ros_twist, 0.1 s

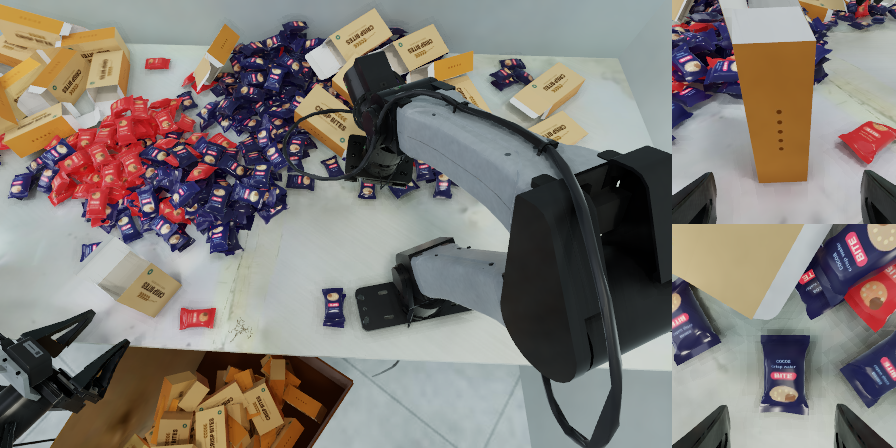R 217 -368 67, 31 0 -95, -27 -96 -9, 51. L 28 76 62, 70 -68 -22, -70 -72 -2, 72. Camera -121 -246 599, 43 -7 -90, -18 -98 -1

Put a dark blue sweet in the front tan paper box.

right_twist: {linear: {x: 0.025, y: -0.001, z: -0.062}, angular: {x: 0.01, y: 0.03, z: -0.05}}
right_gripper: {position: 0.050}
left_twist: {linear: {x: 0.056, y: -0.036, z: -0.015}, angular: {x: 0.04, y: -0.01, z: 0.05}}
left_gripper: {position: 0.072}
